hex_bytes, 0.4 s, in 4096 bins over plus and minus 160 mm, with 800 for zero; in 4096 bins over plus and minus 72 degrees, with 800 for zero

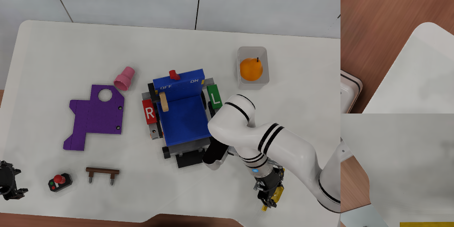R 263 842 51, 45 80 -39, 50 13 85, 44. L -371 809 78, 8 100 4, -46 0 89, 47. Camera 920, 0 95 30, 100 0 0

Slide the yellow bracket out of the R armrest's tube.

7D38979CA78B7388ACFF4800800800800800800380
